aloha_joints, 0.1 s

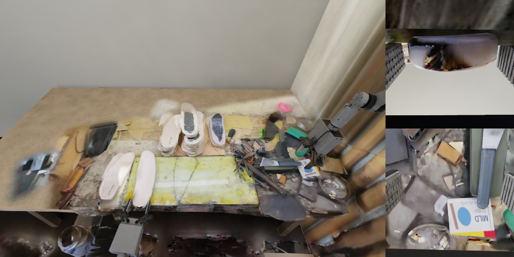R joints -15 41 132 71 -22 26 -106, 527 -476 165, 1 12 -99, 100 -1 1, 80. L joints 77 113 3 -20 -105 -87 -155, 402 230 23, 99 -12 -1, 12 99 0, 78. Torso joints 119. Base. Camera 57 1 823, 71 0 -71, 0 -100 0
[1.339, 1.966, 0.048, -0.350, -1.839, -1.522, -2.703, 0.96, -0.267, 0.722, 2.307, 1.240, -0.379, 0.450, -1.846, 1.00, 0.119, 0.000, 0.000, 0.000]

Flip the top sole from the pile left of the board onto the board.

[1.353, 1.893, 0.033, -0.531, -1.805, -1.554, -2.597, 1.00, -0.267, 0.722, 2.307, 1.240, -0.379, 0.450, -1.846, 1.00, 0.119, 0.000, 0.000, 0.000]
